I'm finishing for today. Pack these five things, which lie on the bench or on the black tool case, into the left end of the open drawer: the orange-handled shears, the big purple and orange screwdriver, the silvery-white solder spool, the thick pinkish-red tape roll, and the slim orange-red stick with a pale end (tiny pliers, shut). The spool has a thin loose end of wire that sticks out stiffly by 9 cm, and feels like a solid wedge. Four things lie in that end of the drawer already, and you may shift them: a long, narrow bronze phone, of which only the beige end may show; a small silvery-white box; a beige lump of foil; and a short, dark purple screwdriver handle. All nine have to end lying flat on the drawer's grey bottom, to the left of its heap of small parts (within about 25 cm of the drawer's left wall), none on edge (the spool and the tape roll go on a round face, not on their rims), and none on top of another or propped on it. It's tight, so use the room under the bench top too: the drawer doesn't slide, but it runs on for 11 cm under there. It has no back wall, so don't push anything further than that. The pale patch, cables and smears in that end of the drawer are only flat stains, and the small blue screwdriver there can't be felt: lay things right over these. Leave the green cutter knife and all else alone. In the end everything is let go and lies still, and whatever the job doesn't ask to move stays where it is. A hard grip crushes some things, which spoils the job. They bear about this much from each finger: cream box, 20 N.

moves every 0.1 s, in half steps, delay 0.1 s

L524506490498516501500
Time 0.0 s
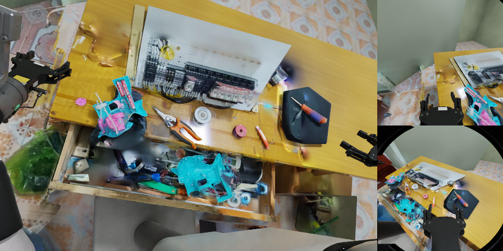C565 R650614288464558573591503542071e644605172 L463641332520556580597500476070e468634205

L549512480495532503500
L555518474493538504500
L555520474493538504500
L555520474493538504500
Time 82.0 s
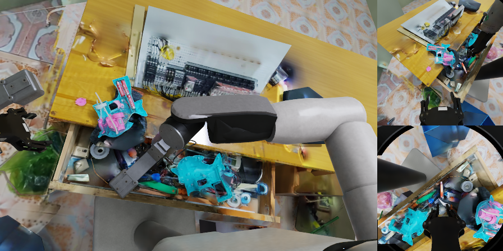C565 R524672276487598488431500573022e610589288 L461656293544586527552500415068e423569199

hold
hold
hold
hold
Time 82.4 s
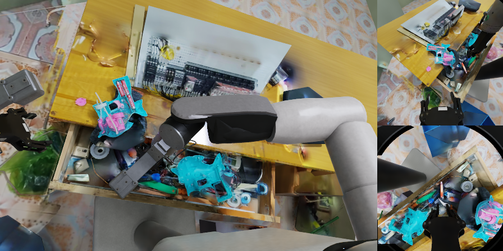C565 R524672276487598488431500573022e610589288 L461656293544586527552500415068e423569199

hold
hold
hold
hold
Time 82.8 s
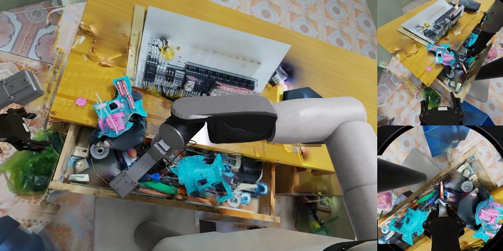C565 R524672276487598488431500573022e610588288 L461656293544586527552500415068e423569199

done
